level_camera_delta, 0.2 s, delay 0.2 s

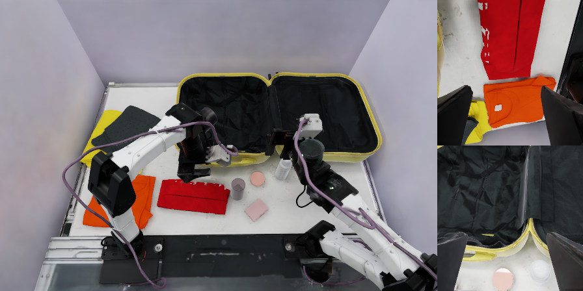R 195 699 459, -14 22 97, 98 17 11, 90. L -104 796 393, 13 98 -16, -5 -15 -99, 80. Camera 964, -1 85 52, 100 1 0

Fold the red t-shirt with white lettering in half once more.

done
